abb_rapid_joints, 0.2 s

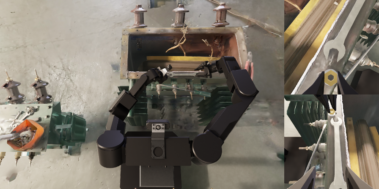R joints -80 43 103 -45 -13 72 -51, 505 -297 264, -1 82 -57, 100 1 -1, 43. L joints 40 -2 -41 74 32 -22 -64, 504 -94 217, 31 -57 -76, -88 -47 -1, 17. Camera -2 54 1350, 31 2 -95, 0 -100 -2
T_ROB_R: MoveAbsJ [-79.8,43.2,102.6,-45.2,-12.5,71.6,-51.4], vmax, fine, tool0;
T_ROB_R: g_MoveTo 42.6;
T_ROB_L: MoveAbsJ [39.7,-2.1,-41.5,74.1,32.1,-21.5,-63.9], vmax, fine, tool0;
T_ROB_L: g_MoveTo 17.5;

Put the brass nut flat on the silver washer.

T_ROB_R: MoveAbsJ [-80.0,43.3,102.7,-45.1,-12.1,71.4,-52.1], vmax, fine, tool0;
T_ROB_R: g_MoveTo 44.1;
T_ROB_L: MoveAbsJ [39.6,-2.1,-41.5,73.9,32.0,-21.2,-64.3], vmax, fine, tool0;
T_ROB_L: g_MoveTo 0.0;
